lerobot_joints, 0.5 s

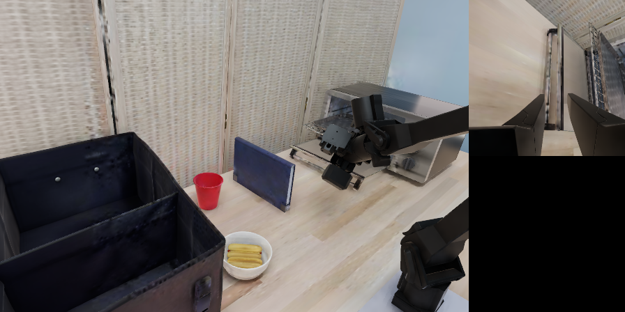R joints -23 68 32 1 10 -52, 309 -167 151, 68 -49 -55, 8 -70 71, 19. Camera -84 541 513, 68 -59 -45, -64 -77 5
{"j1.pos": -23.2, "j2.pos": 67.5, "j3.pos": 32.3, "j4.pos": 1.1, "j5.pos": 10.3, "j6.pos": -51.7, "grip.pos": 22}

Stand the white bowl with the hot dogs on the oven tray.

{"j1.pos": -1.8, "j2.pos": 45.9, "j3.pos": 30.0, "j4.pos": -27.7, "j5.pos": 5.9, "j6.pos": -15.0, "grip.pos": 24}
